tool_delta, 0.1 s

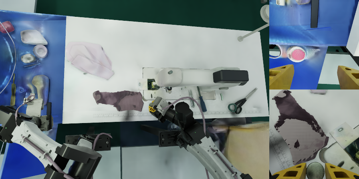R 271 854 33, -61 66 43, 57 -2 82, 23. L -234 869 -43, 2 100 1, 100 -2 7, 54. Camera 936, 21 97 12, 98 -21 0

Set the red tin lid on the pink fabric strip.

R506497525485500515495 L476473516500498506501
